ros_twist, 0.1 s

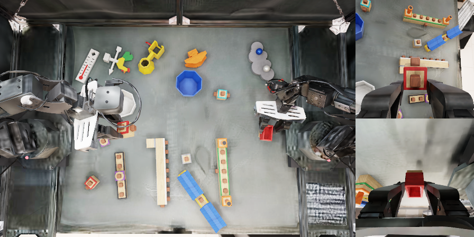R 31 -295 59, -51 10 -86, -15 -99 -3, 31. L 24 149 273, -25 -53 -81, -94 -5 33, 30. Camera -8 10 864, 10 -1 -100, 1 -100 1

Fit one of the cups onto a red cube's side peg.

right_twist: {linear: {x: -0.013, y: 0.156, z: 0.132}, angular: {x: 0.78, y: 0.41, z: 0.10}}
right_gripper: {position: 0.018}
left_twist: {linear: {x: 0.009, y: -0.156, z: -0.058}, angular: {x: -0.07, y: 0.04, z: 0.03}}
left_gripper: {position: 0.017}
